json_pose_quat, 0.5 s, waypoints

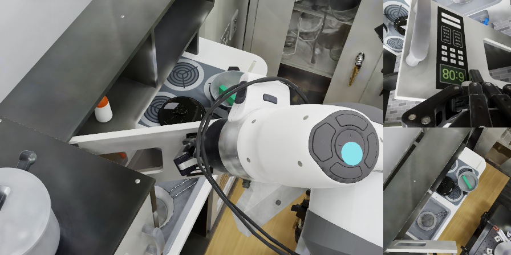R 407 151 408, 60 -27 -75, 44 90 2, 0. Camera 225 531 1034, 25 -53 -81, -90 -43 0
{"arm": {"position": [0.407, 0.151, 0.408], "rotation": [0.345, 0.213, 0.911, -0.070], "gripper": 0.000}}

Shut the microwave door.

{"arm": {"position": [0.493, 0.044, 0.403], "rotation": [0.360, 0.050, 0.931, -0.020]}}
